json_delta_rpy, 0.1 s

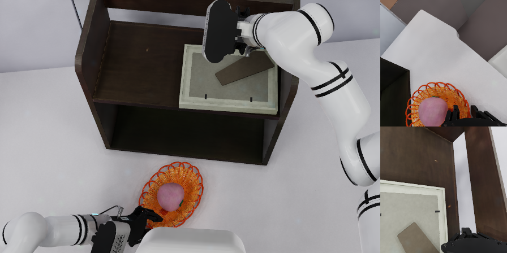R 586 -121 312, 61 17 -77, 79 -16 59, 0. L 263 63 33, 18 -68 -71, -71 41 -57, 29. Camera -3 1 1094, 43 -3 -90, -6 -100 0

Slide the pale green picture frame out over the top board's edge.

{"right": {"position": {"x": 0.8, "y": 1.4, "z": -10.4}, "rotation": {"roll": 1.1, "pitch": 0.7, "yaw": -0.9}}, "left": {"position": {"x": -1.8, "y": 7.5, "z": 11.2}, "grip": 0.47}}
